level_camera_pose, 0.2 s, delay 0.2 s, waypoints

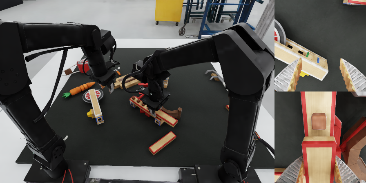R 79 485 430, 10 99 4, 69 -10 72, 31. L -138 403 493, 9 99 13, 80 1 -60, 48. Camera 566, -1 66 76, 100 1 0
R520621357510599504569490572031 L465601373509599513580501440048

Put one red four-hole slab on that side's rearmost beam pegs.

R520627357509599506568490572000 L465601373510599513580500440048
